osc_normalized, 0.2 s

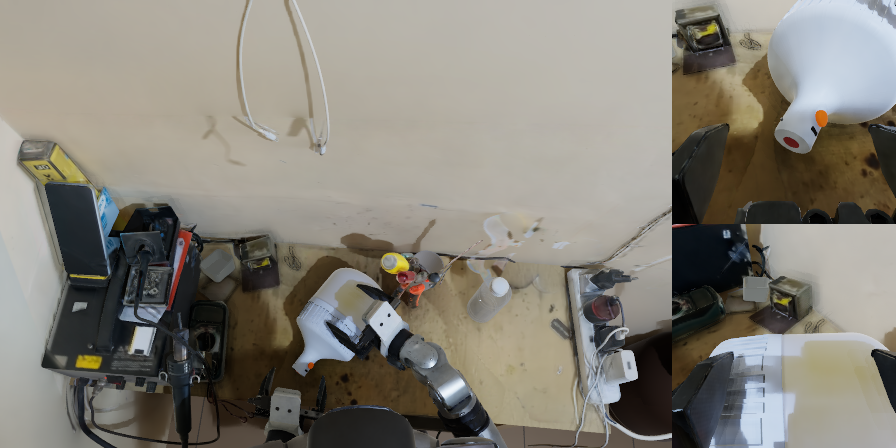R 263 8 141, 61 73 -31, 77 -64 -1, 81. L 152 96 86, 90 -19 -39, -21 -98 0, 81. Camera 10 32 1117, 39 -1 -92, -1 -100 0

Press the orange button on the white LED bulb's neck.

[-0.005, -0.004, -0.021, 0.000, 0.000, 0.000, -1.00, 0.007, 0.006, 0.001, 0.000, 0.000, 0.000, -1.00]
